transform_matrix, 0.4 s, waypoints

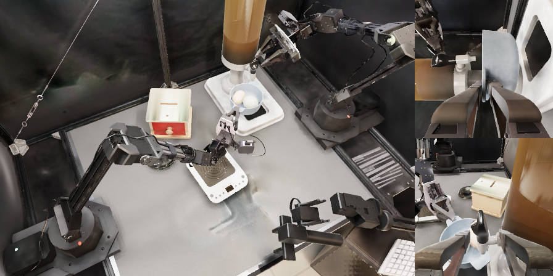R 219 -272 230, 6 91 -42, 100 -6 0, 37. L 141 -142 121, 57 -82 0, 1 0 -100, 4. Camera -411 264 977, 48 -26 -84, -46 -89 1
right matrix: 0.025 0.998 0.059 0.219 0.418 -0.064 0.906 -0.272 0.908 0.002 -0.418 0.230; gripper: 0.037
left matrix: -0.823 0.006 0.568 0.141 -0.568 0.004 -0.823 -0.142 -0.007 -1.000 0.000 0.121; gripper: 0.004

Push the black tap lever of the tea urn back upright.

right matrix: 0.031 0.999 0.044 0.214 0.424 -0.053 0.904 -0.310 0.905 -0.009 -0.425 0.232; gripper: 0.036
left matrix: -0.826 0.001 0.564 0.104 -0.564 0.006 -0.826 -0.094 -0.004 -1.000 -0.005 0.127; gripper: 0.000
